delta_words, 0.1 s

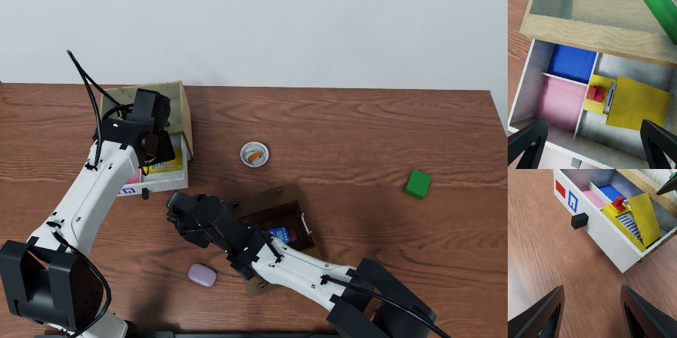R -160 728 271, -66 51 54, 49 -25 83, 49. L -264 684 392, -33 86 40, 91 16 39, 77. Camera 879, -1 89 46, 100 1 0

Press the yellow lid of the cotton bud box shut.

R right 27 up 4 tipnear 2 ccw 9 tipright 8 open 1 L right 7 up 5 away 19 tipnear 5 cw 10 tipright 6 open 1
